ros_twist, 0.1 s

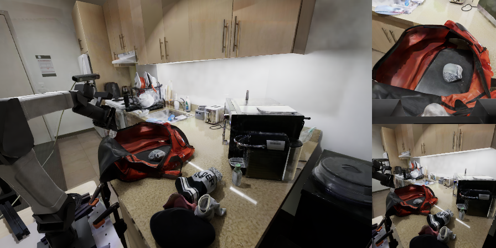R 275 248 420, 74 29 -60, 37 -93 0, 31. Camera 83 -510 689, 63 70 -35, 73 -68 -4

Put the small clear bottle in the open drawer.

twist: {linear: {x: -0.125, y: 0.260, z: -0.058}, angular: {x: -0.17, y: -0.14, z: 0.27}}
gripper: {position: 0.018}
